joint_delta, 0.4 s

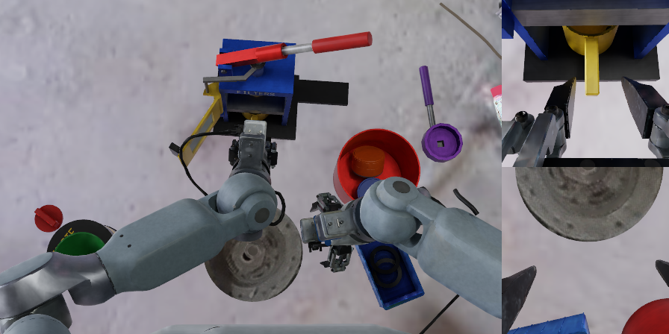R joints -51 43 -30 107 -21 -33 -55, 228 -103 104, -5 29 -96, 99 17 0, 101. L joints 44 -68 38 -87 -71 16 -57, 435 15 87, 57 -5 -82, -7 -100 1, 40. Camera 127 26 1329, 19 0 -98, 0 -100 0

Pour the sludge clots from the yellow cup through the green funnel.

R500500500500500500500501 L489481508564515483534460
